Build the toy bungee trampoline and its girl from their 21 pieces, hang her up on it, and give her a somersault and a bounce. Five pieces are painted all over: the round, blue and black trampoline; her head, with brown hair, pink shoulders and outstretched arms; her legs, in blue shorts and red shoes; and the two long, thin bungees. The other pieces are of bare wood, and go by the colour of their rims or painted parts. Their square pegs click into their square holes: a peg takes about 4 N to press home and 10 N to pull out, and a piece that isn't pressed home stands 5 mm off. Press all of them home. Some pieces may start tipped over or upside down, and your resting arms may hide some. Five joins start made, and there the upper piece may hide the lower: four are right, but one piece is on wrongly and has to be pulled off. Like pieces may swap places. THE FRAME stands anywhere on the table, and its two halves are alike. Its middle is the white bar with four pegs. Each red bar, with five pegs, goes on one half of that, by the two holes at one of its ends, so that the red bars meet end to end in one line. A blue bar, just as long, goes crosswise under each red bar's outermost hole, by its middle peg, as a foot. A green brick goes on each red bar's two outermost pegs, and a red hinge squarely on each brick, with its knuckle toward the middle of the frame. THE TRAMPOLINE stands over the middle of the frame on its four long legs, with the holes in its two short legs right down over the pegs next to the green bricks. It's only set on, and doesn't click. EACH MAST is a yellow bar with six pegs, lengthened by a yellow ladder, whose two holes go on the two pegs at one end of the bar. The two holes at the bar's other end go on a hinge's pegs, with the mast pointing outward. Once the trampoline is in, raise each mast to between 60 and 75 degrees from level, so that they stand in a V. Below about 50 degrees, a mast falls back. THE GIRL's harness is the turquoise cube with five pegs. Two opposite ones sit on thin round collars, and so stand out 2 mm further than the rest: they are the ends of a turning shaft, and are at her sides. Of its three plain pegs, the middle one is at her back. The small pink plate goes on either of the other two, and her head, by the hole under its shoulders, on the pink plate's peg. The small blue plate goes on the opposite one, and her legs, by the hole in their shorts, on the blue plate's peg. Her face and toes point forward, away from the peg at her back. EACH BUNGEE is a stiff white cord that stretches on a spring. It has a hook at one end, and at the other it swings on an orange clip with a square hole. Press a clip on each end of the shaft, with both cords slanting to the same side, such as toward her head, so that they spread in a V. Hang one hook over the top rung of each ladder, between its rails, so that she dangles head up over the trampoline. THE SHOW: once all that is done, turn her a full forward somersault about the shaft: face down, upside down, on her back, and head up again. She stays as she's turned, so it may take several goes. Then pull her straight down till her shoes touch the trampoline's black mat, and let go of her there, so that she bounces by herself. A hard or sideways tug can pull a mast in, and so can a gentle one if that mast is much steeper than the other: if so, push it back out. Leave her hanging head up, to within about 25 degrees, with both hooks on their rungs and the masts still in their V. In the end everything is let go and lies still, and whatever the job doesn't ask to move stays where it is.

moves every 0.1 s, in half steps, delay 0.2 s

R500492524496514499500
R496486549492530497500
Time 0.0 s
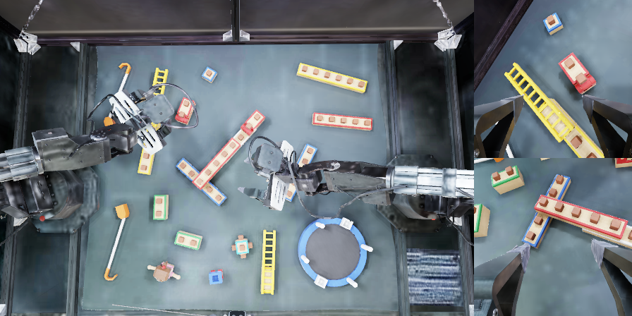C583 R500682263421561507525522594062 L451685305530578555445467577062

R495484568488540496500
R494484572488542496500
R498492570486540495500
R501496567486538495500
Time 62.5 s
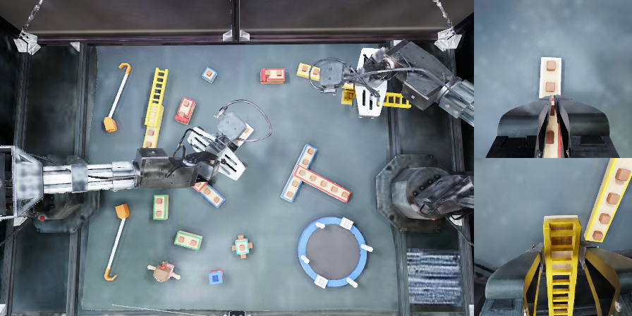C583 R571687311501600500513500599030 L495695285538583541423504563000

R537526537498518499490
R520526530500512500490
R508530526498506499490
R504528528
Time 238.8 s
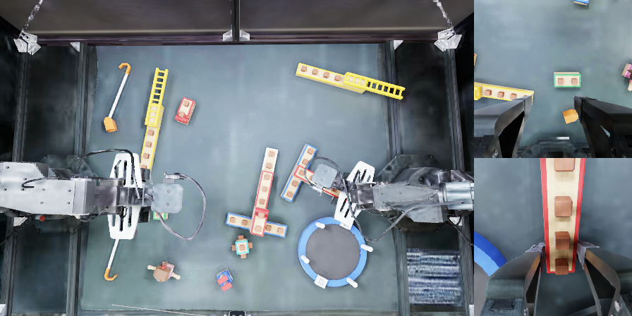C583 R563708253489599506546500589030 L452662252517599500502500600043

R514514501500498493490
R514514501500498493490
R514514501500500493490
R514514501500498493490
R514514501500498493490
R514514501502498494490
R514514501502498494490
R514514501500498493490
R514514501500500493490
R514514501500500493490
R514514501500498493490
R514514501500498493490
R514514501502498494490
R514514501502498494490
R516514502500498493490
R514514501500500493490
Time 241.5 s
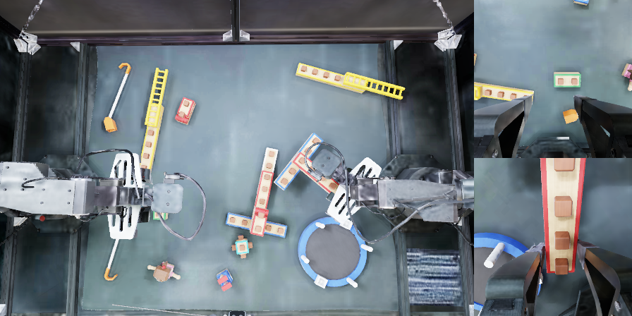C583 R556690254489599505566503575030 L452662252517599500502500600043

R454488523496540492490
R452492522496540492490
R452498525497542493490
R451502526497542493490
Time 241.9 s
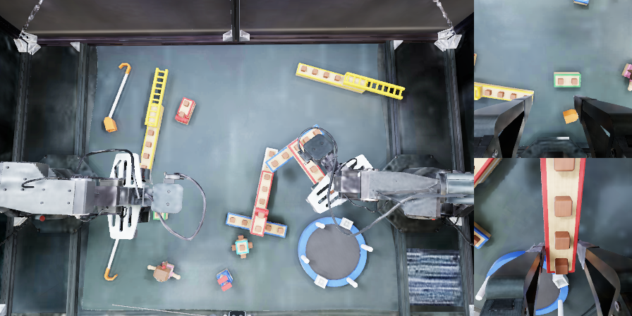C583 R547685258492600504583504556030 L452662252517599500502500600043

R449506530496540495490
R450510531495540494490
R451516534496540492490
R451520534497540493490
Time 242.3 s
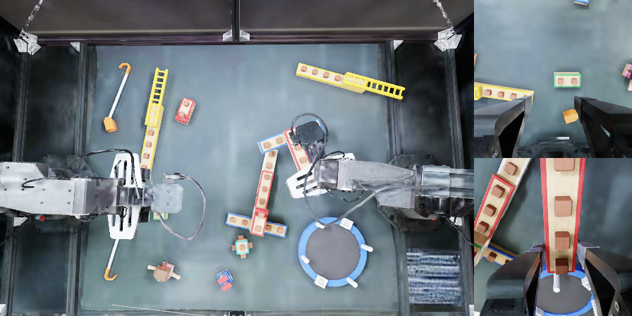C583 R539684262494600504594504533030 L452662252517599500502500600043

R451526534497540493490
R451530536497540493490
R455536539497540493490
R459540537497536493490
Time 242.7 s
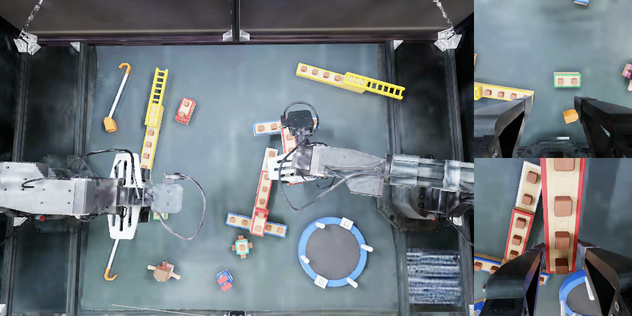C583 R530685267496600503600503508030 L452662252517599500502500600043

R472534529497526493490
R482536521498518496490
R487538515500512497490
R491538513500510497490
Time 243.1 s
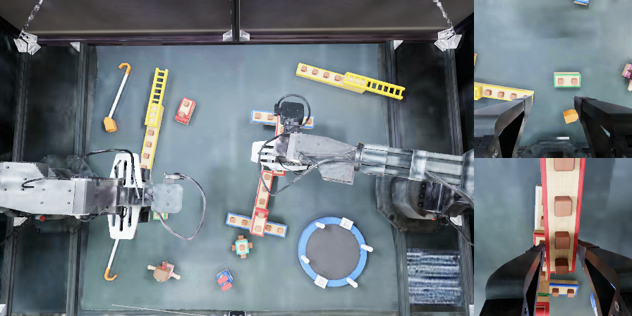C583 R523689272499600501599501488030 L452662252517599500502500600043

R492534511501508496490
R495530511501508496490
R497528510501506496490
R497528510501506496490
